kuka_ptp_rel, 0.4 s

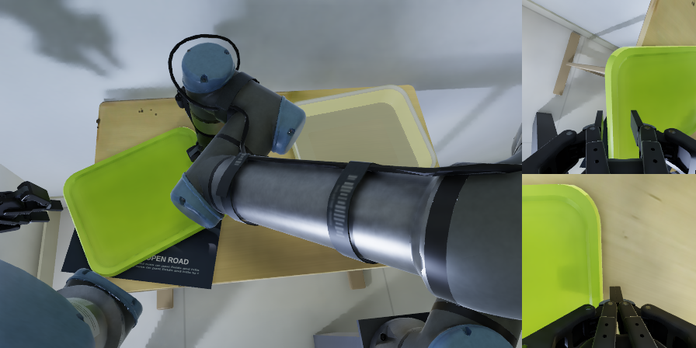R joints -39 -110 -114 -46 90 28, 433 18 23, 0 -1 -100, 37 -93 1, 1. L joints -36 -77 -144 -65 65 35, 330 346 63, 19 -46 -87, 33 -80 50, 34. Camera 82 4 753, 39 -9 -92, -10 -99 5

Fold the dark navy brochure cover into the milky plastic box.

R: PTP_REL {A1 1.63, A2 6.57, A3 -5.68, A4 -0.98, A5 0.42, A6 12.16}
R: GRIP(27.8)
